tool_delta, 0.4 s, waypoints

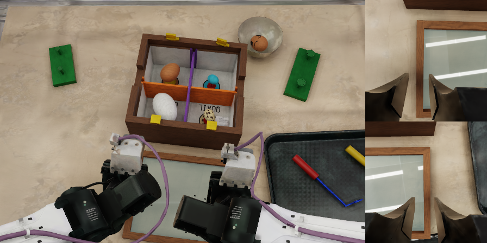R 90 787 158, 8 76 64, 99 1 -13, 33. L -118 790 184, 7 77 64, 99 1 -12, 35. Camera 855, 0 92 40, 100 0 0

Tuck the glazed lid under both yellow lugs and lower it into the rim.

R495503507499499500501 L496500508499500500499
